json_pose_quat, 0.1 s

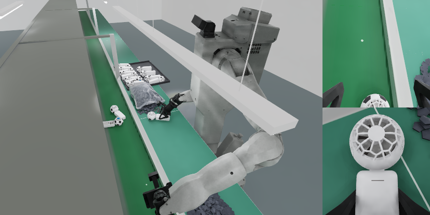R 345 -148 30, 64 -8 -76, -15 -99 -2, 48. L 428 562 130, 2 -73 -68, -97 -18 16, 87. Camera 471 1087 965, -9 -82 -56, -99 11 0
{"right": {"position": [0.345, -0.148, 0.030], "rotation": [0.018, 0.936, -0.074, 0.343], "gripper": 0.048}, "left": {"position": [0.428, 0.562, 0.130], "rotation": [0.307, 0.727, -0.560, 0.253], "gripper": 0.087}}

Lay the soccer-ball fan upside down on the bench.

{"right": {"position": [0.344, -0.150, 0.028], "rotation": [0.027, 0.936, -0.073, 0.342], "gripper": 0.063}, "left": {"position": [0.423, 0.597, 0.125], "rotation": [0.260, 0.716, -0.609, 0.222], "gripper": 0.089}}
